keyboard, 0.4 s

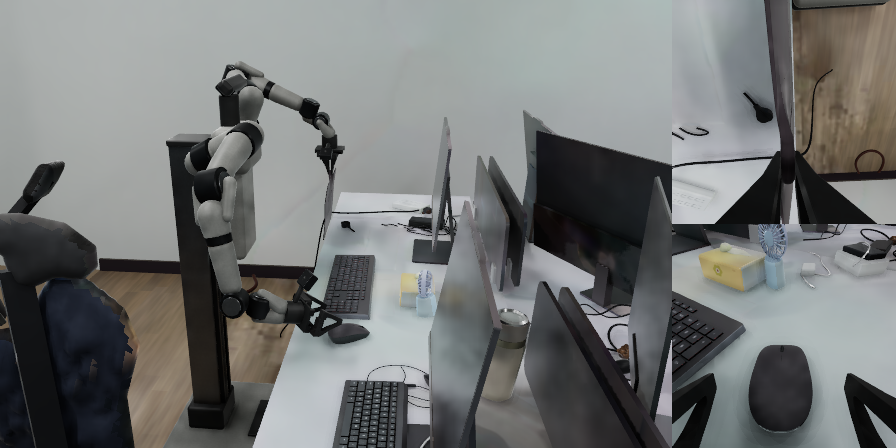R -15 742 1359, 86 28 43, 45 -1 -89, 89. L -21 570 2132, 2 100 3, -99 1 15, 9. Camera 822, 0 34 94, 100 0 0

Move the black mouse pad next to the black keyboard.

L> a9 f3 s52 k1 q1 x9
